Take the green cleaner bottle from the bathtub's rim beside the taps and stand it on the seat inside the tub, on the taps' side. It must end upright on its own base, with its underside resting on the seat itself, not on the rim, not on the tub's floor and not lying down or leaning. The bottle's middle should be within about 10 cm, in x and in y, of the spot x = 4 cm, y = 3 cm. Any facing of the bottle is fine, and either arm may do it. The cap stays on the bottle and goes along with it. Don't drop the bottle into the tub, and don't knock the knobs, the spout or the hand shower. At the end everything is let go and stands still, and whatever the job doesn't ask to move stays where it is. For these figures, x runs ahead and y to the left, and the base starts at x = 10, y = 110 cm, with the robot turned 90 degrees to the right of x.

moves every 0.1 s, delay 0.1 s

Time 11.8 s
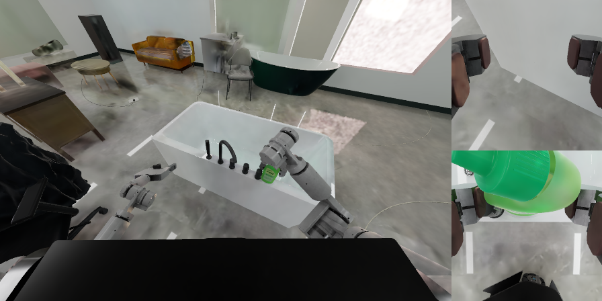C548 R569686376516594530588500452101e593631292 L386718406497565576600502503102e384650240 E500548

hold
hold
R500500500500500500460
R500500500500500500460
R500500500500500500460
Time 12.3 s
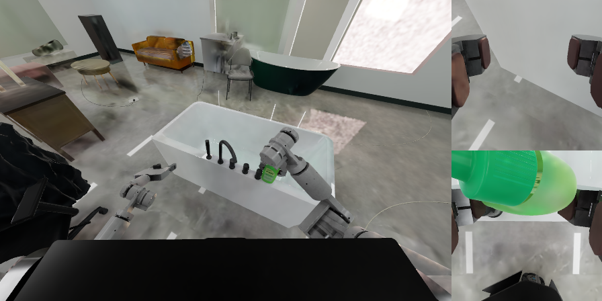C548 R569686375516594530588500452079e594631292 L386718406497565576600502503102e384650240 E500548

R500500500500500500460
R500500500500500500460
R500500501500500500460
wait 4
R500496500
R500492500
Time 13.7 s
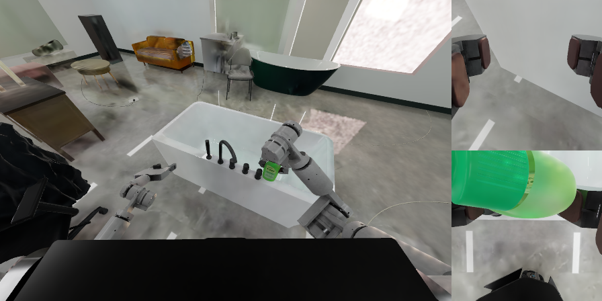C548 R568678375516594530588500453074e594628296 L386718406497565576600502503102e384650240 E500548

R500498501
hold
hold
R508500502
R516500505
R531499509
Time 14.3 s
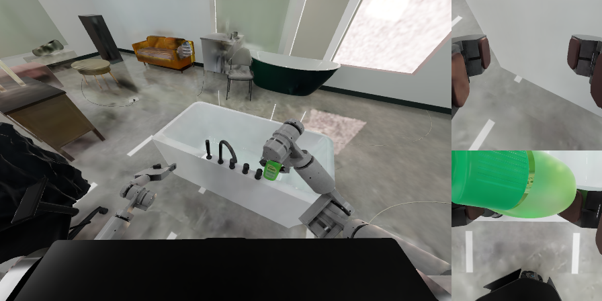C548 R572678376516594530588500453074e598627298 L386718406497565576600502503102e384650240 E500548

R543499512
R555499515
R561499517501500501490
R564499518501499501490
R565499517501499501490
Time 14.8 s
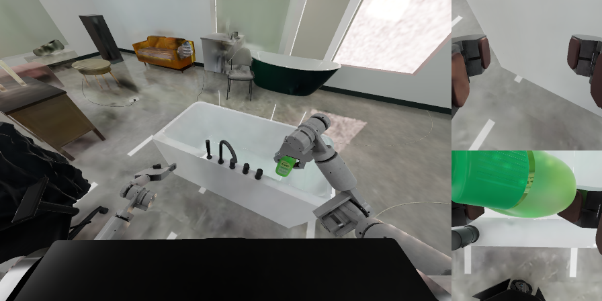C548 R595677384515594531589501454074e613626297 L386718406497565576600502503102e384650240 E500548

R564506517501499502490
R563513517501499502490
R557528514501499502490
R550540511501499502490
R536553505
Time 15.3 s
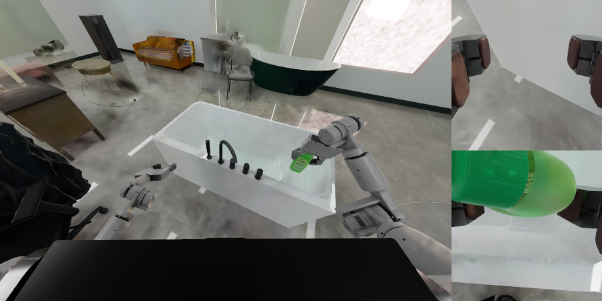C548 R625685394510594534590506458074e632626290 L386718406497565576600502503102e384650240 E500548

R526559503500499501490
R514564501
R508565499e493515481
R506565498e489514485
R503566498
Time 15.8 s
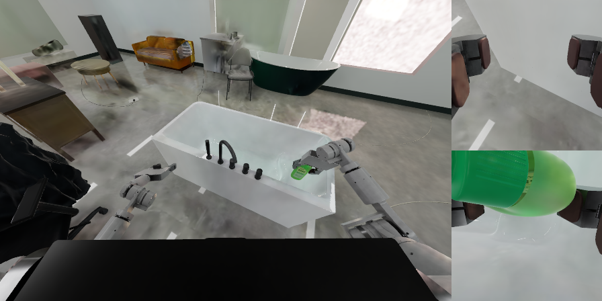C548 R636720396509594534591507459074e635632279 L386718406497565576600502503102e384650240 E500548

R504565498
R504565498
R503560499
R502555498
R500547499
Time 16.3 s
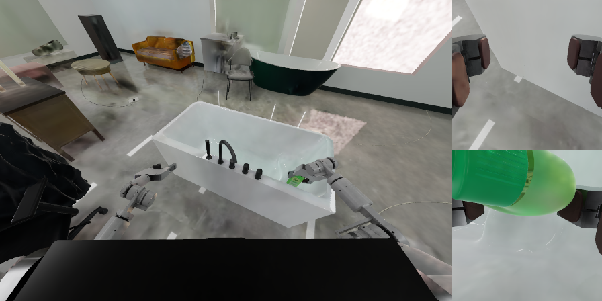C548 R639749396508594534590507458073e630635277 L386718406497565576600502503102e384650240 E500548

R499540500
R499532500
R499526499
R499517500
R499511500
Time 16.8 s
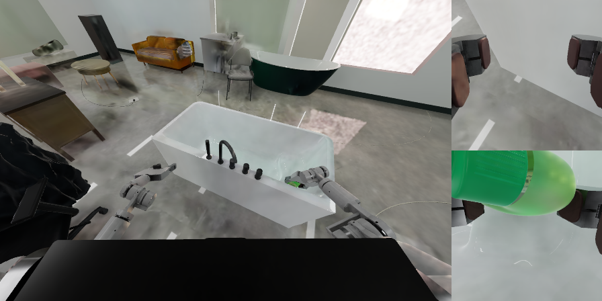C548 R639768396509594533590507458073e623635282 L386718406497565576600502503102e384650240 E500548

R500506501
R499502501
R499500500
hold
hold
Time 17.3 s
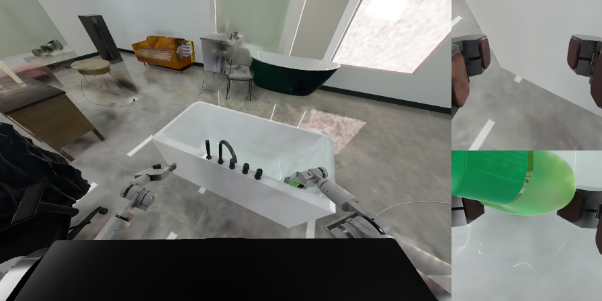C548 R639769396509594534591507458073e622634283 L386718406497565576600502503102e384650240 E500548

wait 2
R500499500500500501537
R500498500500500501537
R500495500500500500537
R500493500
R500488500
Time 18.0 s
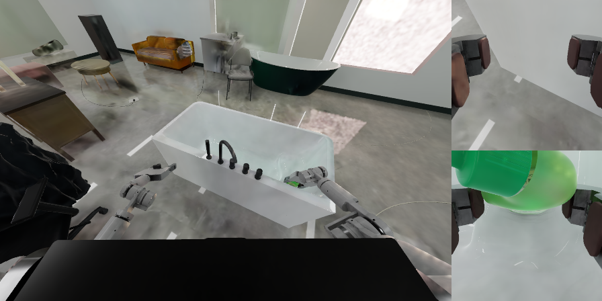C548 R637768397508594534591507459101e623635282 L386718406497565576600502503102e384650240 E500548

R501482500
R501471500
R501464500
R501454501
R501447501
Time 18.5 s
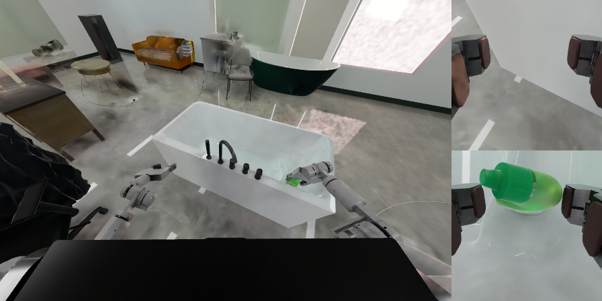C548 R637751397508594533591507459101e628635278 L386718406497565576600502503102e384650240 E500548

R498442497
R496441492
R495446489
R494450489
R495460490
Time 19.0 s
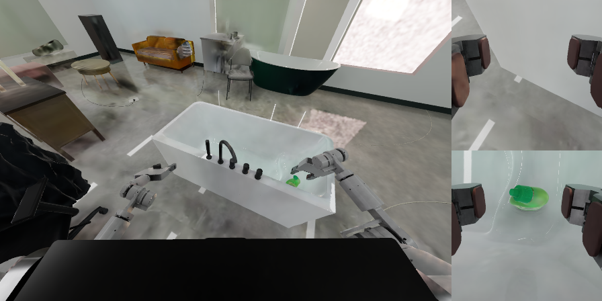C548 R636724393508594534591507459101e634634275 L386718406497565576600502503102e384650240 E500548

R496468493
R497478495
R498485497
R499492498
R500497500
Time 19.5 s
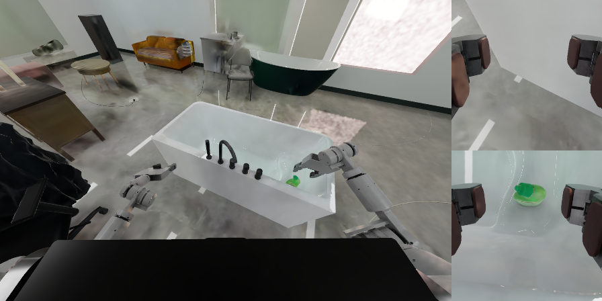C548 R634712389508594534591507459101e636634274 L386718406497565576600502503102e384650240 E500548

hold
hold
hold
hold
hold
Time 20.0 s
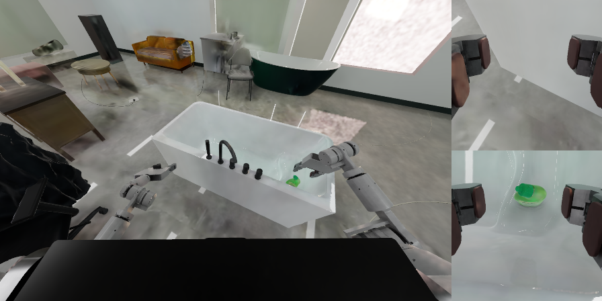C548 R634712389508594534591507459101e637634274 L386718406497565576600502503102e384650240 E500548

hold
hold
hold
hold
hold
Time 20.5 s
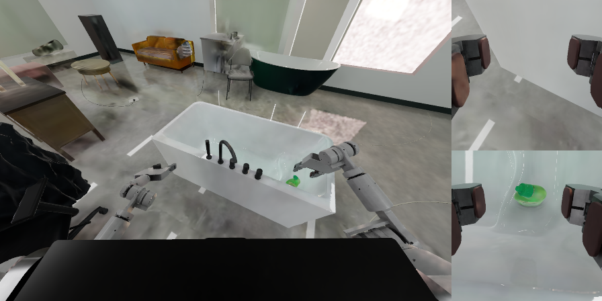C548 R634712389508594534591507459101e637634274 L386718406497565576600502503102e384650240 E500548

hold
hold
hold
hold
